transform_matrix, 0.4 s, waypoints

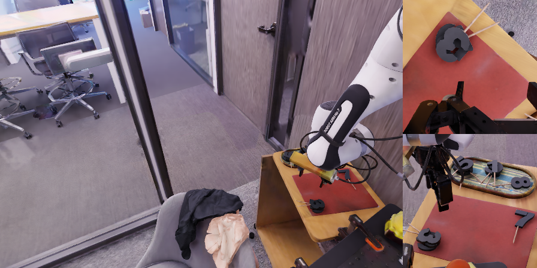R 425 -146 75, 1 0 -100, 95 30 1, 78. Camera 64 439 839, 71 -31 -64, -47 -88 -10
matrix: -0.302 0.953 0.008 0.425 0.953 0.302 -0.003 -0.146 -0.005 0.007 -1.000 0.075; gripper: 0.078

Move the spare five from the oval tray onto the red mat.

matrix: -0.891 0.453 -0.004 0.492 0.453 0.891 -0.004 -0.170 0.002 -0.005 -1.000 0.065
